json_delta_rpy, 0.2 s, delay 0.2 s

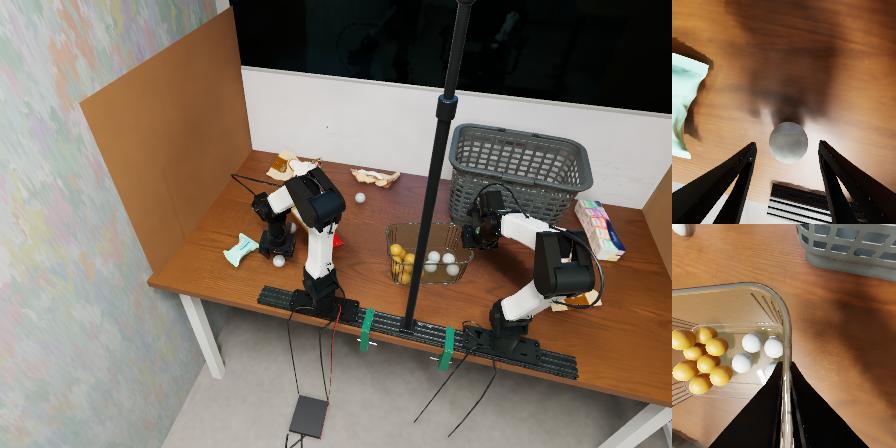R 282 -136 122, 47 25 -85, 27 -95 -13, 7. L 146 444 41, 7 11 -99, 15 -98 -10, 60. Camera -691 41 1022, 71 18 -68, 25 -97 0

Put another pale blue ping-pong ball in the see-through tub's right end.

{"right": {"grip": 0.00}, "left": {"position": {"x": 0.6, "y": 0.9, "z": -5.6}}}
